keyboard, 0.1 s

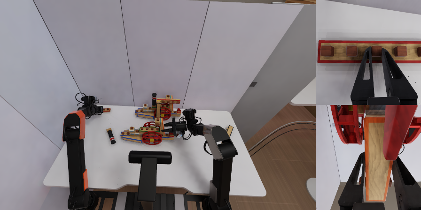R 54 679 459, -97 24 2, -2 -1 -100, 31. L -434 778 688, -6 71 70, 99 -3 12, 13. Camera 808, 3 72 70, 100 -4 0

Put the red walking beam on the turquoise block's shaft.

R> x31 L> r6 s9 e3 x13
